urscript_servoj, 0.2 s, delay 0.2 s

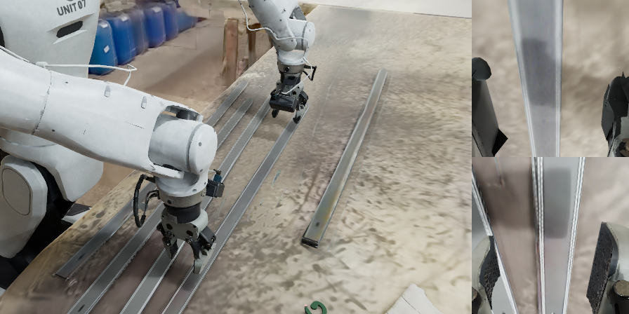R joints 12 -66 -35 -77 -15 -35 52, 460 -158 51, 0 0 -100, 100 5 0, 57. L joints -26 -69 99 -70 26 -31 19, 433 451 51, 0 0 -100, -100 -4 0, 62. Camera 759 -579 606, -36 75 -55, 90 43 0
servoj([0.2068, -1.1482, -0.6105, -1.3411, -0.2563, -0.6188, 0.9160]) # right
rq_move(134) # right
servoj([-0.4503, -1.1971, 1.7348, -1.2265, 0.4567, -0.5482, 0.3368]) # left
rq_move(124) # left

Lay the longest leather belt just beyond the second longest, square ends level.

servoj([0.3078, -1.0194, -0.6008, -1.5830, -0.2435, -0.5863, 0.9916]) # right
servoj([-0.6832, -1.1722, 1.8271, -1.5674, 0.4573, -0.4331, 0.2668]) # left
rq_move(121) # left
